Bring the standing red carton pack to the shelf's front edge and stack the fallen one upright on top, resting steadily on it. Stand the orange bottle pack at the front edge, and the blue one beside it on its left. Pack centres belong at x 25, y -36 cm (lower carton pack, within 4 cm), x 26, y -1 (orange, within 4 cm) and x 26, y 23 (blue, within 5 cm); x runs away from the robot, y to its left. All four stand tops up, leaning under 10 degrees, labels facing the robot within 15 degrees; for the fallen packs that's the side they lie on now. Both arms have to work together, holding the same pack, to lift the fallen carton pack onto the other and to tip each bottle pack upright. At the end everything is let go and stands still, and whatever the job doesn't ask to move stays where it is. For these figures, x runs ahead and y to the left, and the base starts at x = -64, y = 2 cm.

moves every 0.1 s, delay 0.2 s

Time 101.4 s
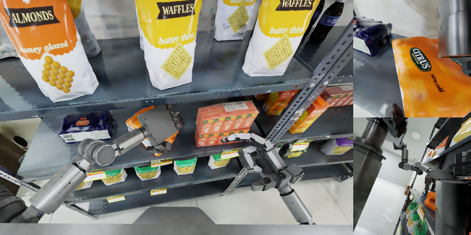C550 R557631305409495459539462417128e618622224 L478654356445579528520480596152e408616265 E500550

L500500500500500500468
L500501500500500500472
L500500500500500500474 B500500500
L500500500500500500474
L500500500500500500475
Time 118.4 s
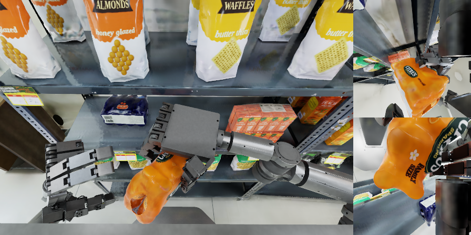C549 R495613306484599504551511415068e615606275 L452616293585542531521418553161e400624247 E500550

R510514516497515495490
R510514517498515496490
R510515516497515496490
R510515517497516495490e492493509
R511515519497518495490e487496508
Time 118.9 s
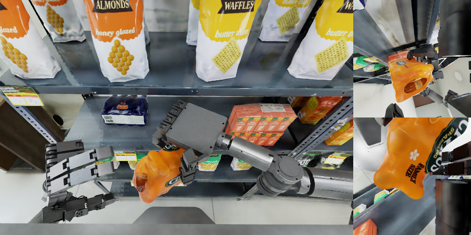C549 R501621316493600501524503403068e617603279 L452616293585542531521418553161e400624247 E500550

R510515519496518495490
R510516524496519494490
R510516530496520494490
R510513537497519495490
R509511542497518496490
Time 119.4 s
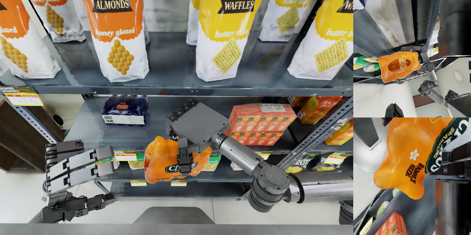C549 R507630328503600495488495401068e609601282 L452616293585542531521418553161e400624247 E500550

R508509546497517496490
R507507548498515496490
R505505545499511497490
R504504540499508497490
R503504534499505498490e484495501
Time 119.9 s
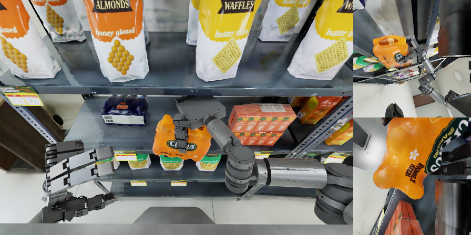C549 R513635351508599488458493410068e595597286 L452616293585542531521418553161e400624247 E500550

R502503530e488498499
R501503523
R502502520
R501503516
R501504512
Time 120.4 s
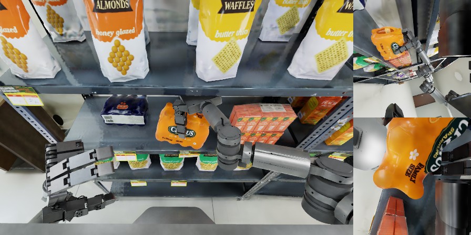C549 R514637367509599486453492412068e588594287 L452616293585542531521418553161e400624247 E500550

R501508507
R501511505
R498511503
R496508502
R495505501
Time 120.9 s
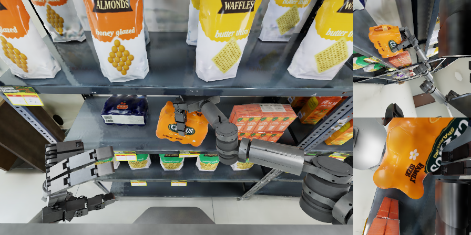C549 R514641371509599486452492412068e586593287 L452616293585542531521418553161e400624247 E500550

R495505501
R498503500
hold
hold
hold
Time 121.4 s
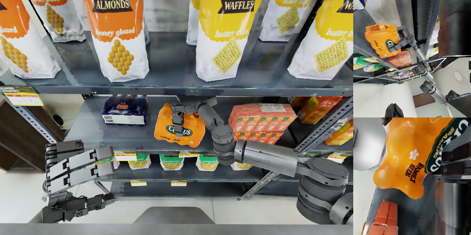C549 R512643371509599486453492412068e582593286 L452616293585542531521418553161e400624247 E500550

hold
R498502501
R496503501
R496503501
R496503501
R496503500
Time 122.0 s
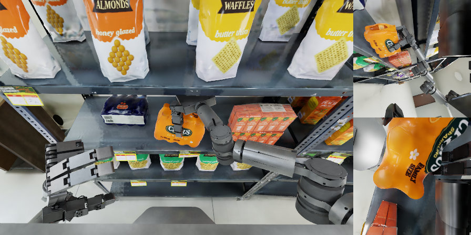C549 R511644371510599487453493412068e581592285 L452616293585542531521418553161e400624247 E500550

R496503500
R497503500
R497503501
R497503501
R497502500
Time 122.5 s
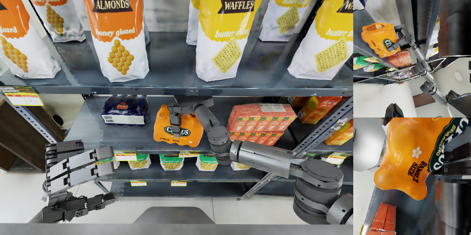C549 R509645372509599487453493412068e578592284 L452616293585542531521418553161e400624247 E500550

R498502500
R498502500
R499501498
R500501497
R501500496
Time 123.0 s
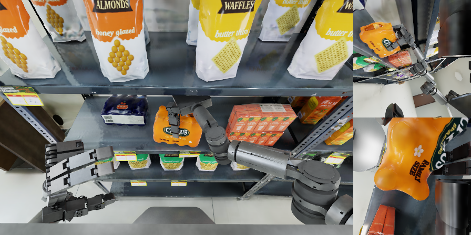C549 R508646372510599487453493412068e576592284 L452616293585542531521418553161e400624247 E500550

R501500496
R501500495500500500506
R502500495
R502500495500500500508
R502500496
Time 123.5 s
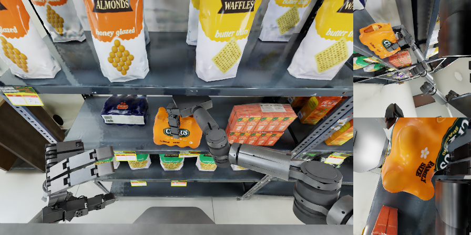C549 R508646369509599487453493412074e579593284 L452616293585542531521418553161e400624247 E500550

R501500496500500500514
R501500495500500500496
R502500495
R502500495
R502500495500500500511
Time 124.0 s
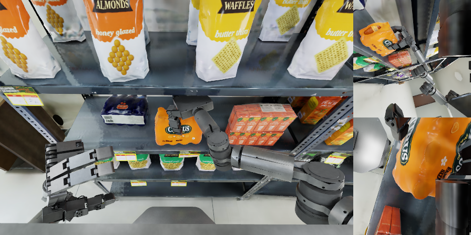C549 R509645367509599487453493412088e581594284 L452616293585542531521418553161e400624247 E500550

R502500494500500500511
R502500494500500500514
R502500494500500500508
R502500494500500500512
R503501494500500499509
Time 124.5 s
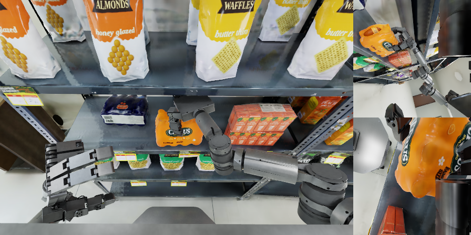C549 R509644364508599487453492412101e583596284 L452616293585542531521418553161e400624247 E500550

R502501496500500499540
R500501499500500500540
R501501500500500500520
R501501500500500499505
hold
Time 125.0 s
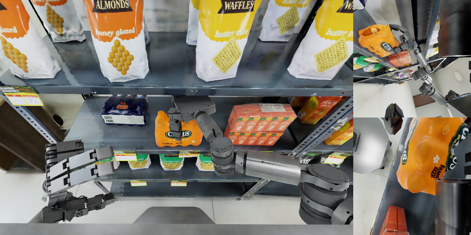C549 R509643362507599488453493412152e585596284 L452616293585542531521418553161e400624247 E500550

hold
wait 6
R500497499504500501500 L499501505496499502500
R500494499508499501500 L497502509491497504500
R501490495513499500506 L494504514485494506500
R502487491518500501506 L492505518481492508500
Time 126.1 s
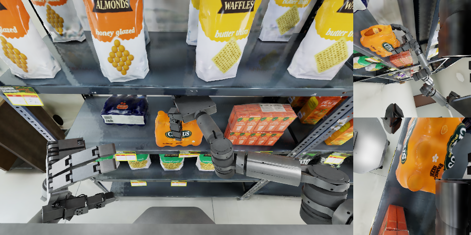C549 R509642363507599492453496412156e586598283 L452616295584545530522421556161e400625246 E500550

R501488472519500501500 L491506521479491510500
R504490456519500501500 L490507523478491511500
R505495447513500501500 L490506525479491513500
R504500440507500500500 L490507526478491514500
R504500437 L490507526480491514500
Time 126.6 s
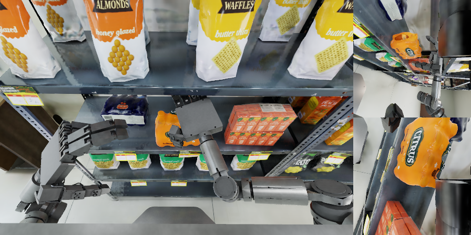C549 R510635349506597524453524415162e591606277 L448619306570569519523452585161e399626233 E500550

R504501436 L489508527481491515500
R504501443496497502500 L489508527483492515500
R505500451493495504500 L489507527485492516500
R508498472486492507500 L490506526487493516500
R510497489480488510500 L490507526489493515500
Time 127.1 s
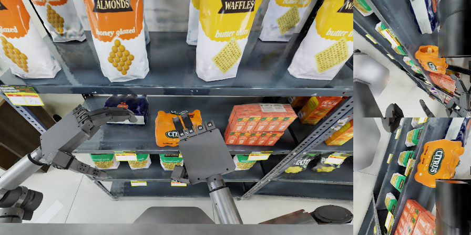C549 R512634317503597526454524414162e595614266 L443623320547588498516494598161e393626230 E500550

R513495497479488512495 L490507526491493515500
R514495496478489512495 L491507525492494515500
R515495494478490511495 L491506524494494514500
R516494494478491511500 L490506525496494514500
R518495493478491512495 L491506524497494513500
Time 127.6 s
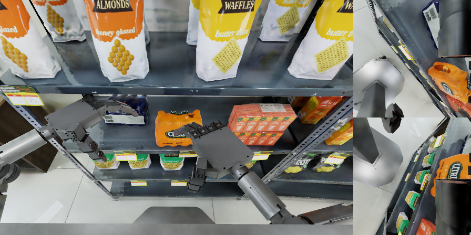C549 R517633310482597486473482405157e617612267 L438627334523596483502517598161e382625243 E500550

R520496492478492513500e545482489 L492506523498494513500
R523498491477494512495e541483484 L493506522500493512500
R523499489478496513500 L492505522502493511500e516499513
R525500486478497514494 L493505521504493510500
R528502485478498514495 L495505520505493509500
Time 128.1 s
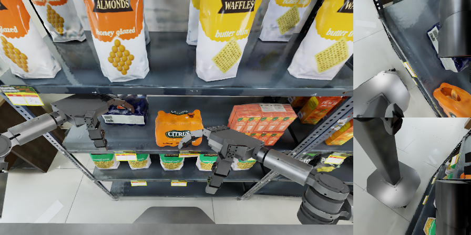C549 R526630304466576444498440420150e639603263 L433632346501598480485519597161e383622255 E500550

R530503481480499515494 L495507518505492508500
R533504479481501516495 L495507517507492508500
R534506476483503516494 L496506516508492507500
R535507474485504516500 L497507514508492505500
R534508473488505517494 L497507512508492504500
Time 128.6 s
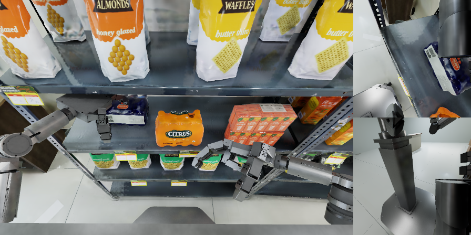C549 R540630294450537421522418448139e652598245 L429634357486599491469504595161e391623255 E500550

R534509473491507517500 L497507511508493504500
R529508475494506515500 L498506510508494502500
R525508479497505512500 L498506508507494501500
R519506483499504510500 L498505505505495501500e509501490
R516506486499504508500e493504483 L500504504505496501500
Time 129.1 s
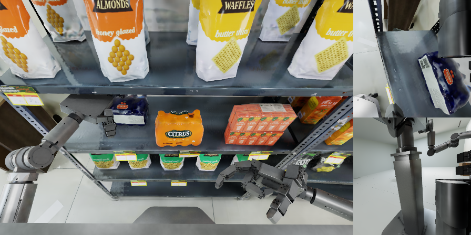C549 R557634280437507423543420458133e653598221 L427637364480598505456487589161e397624249 E500550

R512504490499503506495e493504487 L500503503504497501500
R509504492499502504495 L500503502502498501500
R504502496 L500502501
hold
hold
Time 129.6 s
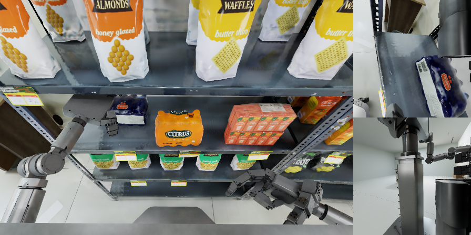C549 R564635274433499426549425456128e650599215 L427638366478597510451480585161e400625246 E500550

hold
B501496503
B503492505
B505487507
B507484509
B508482510
B508481510
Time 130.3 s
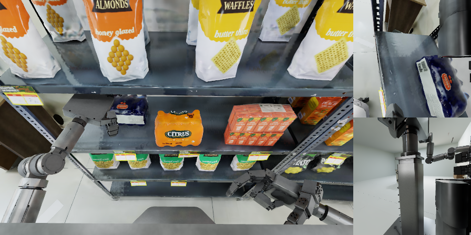C549 R565636274433499426550425456128e651599215 L427638366478597510451480585161e400625246 E500550

B508481510
B508481510
B508481510
B508481510
B508481510
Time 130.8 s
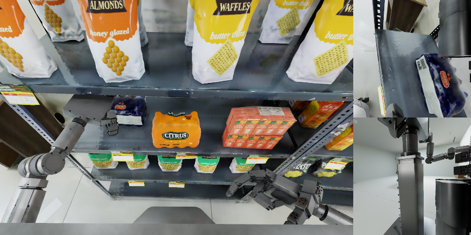C549 R568637277433499426550425457128e654600219 L430639368478597510450480584161e404626247 E500550

B508481510
B508481510
B508482510
B508482510
B508482510
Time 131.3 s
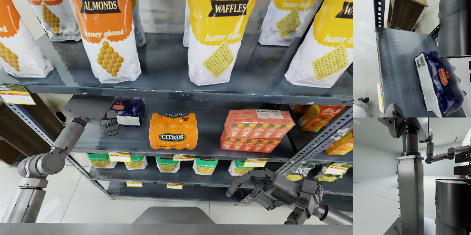C549 R570633281435499424551425458128e657596224 L429635368478597510449480583161e406622247 E500550

B508481511
B508481511
B508481510
B508481511
B508481510
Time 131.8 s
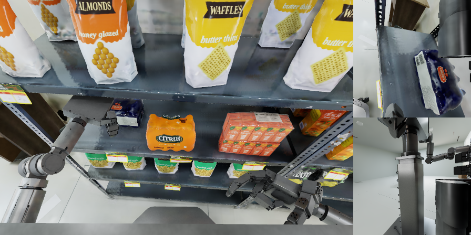C550 R564631277433499426550425457128e651595218 L426634368478597510450480584161e400620247 E500550

B508481510
B508481510
B508481510
B508481510
B508481511
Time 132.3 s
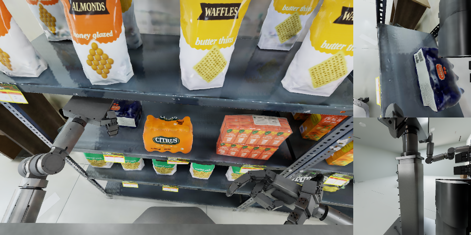C549 R568635275433499425550425457128e654598216 L429637365478597510450480584161e404624244 E500550

B508481510
B508481510
B508481511
B506486508
B504491505
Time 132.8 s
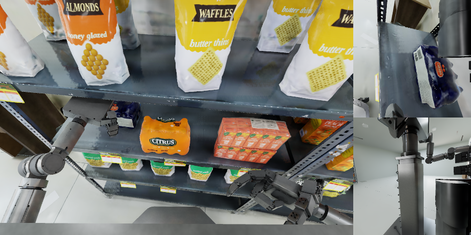C550 R566636273433499426550425456128e652600214 L429639364478597510451480585161e402625244 E500550

B503495503
hold
hold
hold
hold
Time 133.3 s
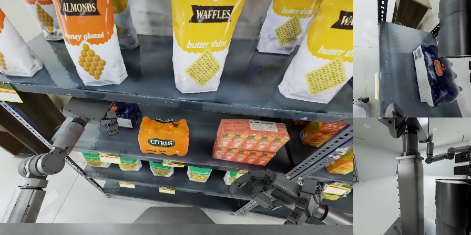C549 R567636276433499426550425456128e653600217 L428639366478597510450480584161e403625247 E500550

L502503511501500504500
L505507521501500509500
L508508527500501512500
L509509531500501513500
L509507529500501512500
L509506525500501511500
L507506522500500508500
